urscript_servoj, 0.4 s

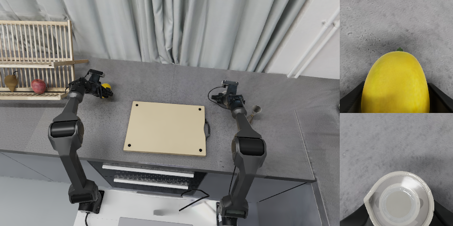R joints 1 114 -87 -6 27 11, 534 -294 26, 64 -6 -77, -9 -100 0, 44. L joints 13 115 -93 -24 44 39, 513 349 27, 54 -13 -83, -24 -97 0, 61. Camera -126 -37 883, 53 3 -85, 9 -100 2
servoj([0.0155, 1.9937, -1.5234, -0.1072, 0.4765, 0.1927]) # right
rq_move(142) # right
servoj([0.2224, 2.0146, -1.6269, -0.4140, 0.7631, 0.6857]) # left
rq_move(100) # left

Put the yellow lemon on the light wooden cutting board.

servoj([0.0143, 1.9760, -1.5804, -0.0901, 0.5692, 0.1724]) # right
rq_move(160) # right
servoj([0.2245, 1.9980, -1.6847, -0.3860, 0.8444, 0.6513]) # left
rq_move(118) # left
